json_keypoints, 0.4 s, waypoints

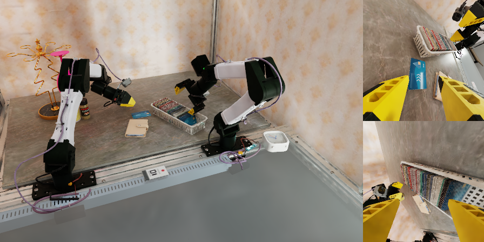R 233 -212 102, 54 38 -75, -68 -34 -65, 90. L 382 -10 56, -36 -81 -46, -82 4 57, 55. Camera -795 183 694, 79 -29 -53, -35 -94 0
{"right": {"points": [168.5, -257.7, 192.9, 270.3, -193.5, 138.5, 195.6, -231.0, 66.4]}, "left": {"points": [425.4, 87.4, 111.7, 351.6, -8.6, 77.9, 413.3, -11.4, 34.9]}}

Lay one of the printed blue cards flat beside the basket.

{"right": {"points": [169.5, -257.2, 194.0, 270.7, -193.3, 138.3, 195.6, -231.1, 67.2]}, "left": {"points": [366.6, 78.4, 158.4, 298.7, -10.8, 94.9, 384.2, -0.3, 57.9]}}
